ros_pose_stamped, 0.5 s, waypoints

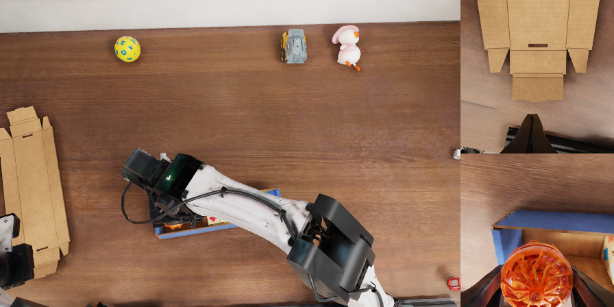R 220 140 80, -1 19 -98, 12 -97 -19, 51. L 119 431 91, 10 3 -99, 26 -97 -1, 0. Camera 33 30 896, 37 -1 -93, -3 -100 0
right_pose: {position: {x: 0.2196, y: 0.1397, z: 0.0804}, orientation: {x: -0.993, y: -0.061, z: 0.001, w: 0.097}}
right_gripper: {position: 0.0514}
left_pose: {position: {x: 0.1195, y: 0.4314, z: 0.0911}, orientation: {x: -0.990, y: -0.130, z: -0.051, w: 0.010}}
left_gripper: {position: 0.0000}

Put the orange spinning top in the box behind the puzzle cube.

right_pose: {position: {x: 0.2180, y: 0.1378, z: 0.0621}, orientation: {x: -0.994, y: -0.061, z: 0.003, w: 0.091}}
right_gripper: {position: 0.0461}
left_pose: {position: {x: 0.1193, y: 0.4314, z: 0.0910}, orientation: {x: -0.990, y: -0.130, z: -0.050, w: 0.010}}
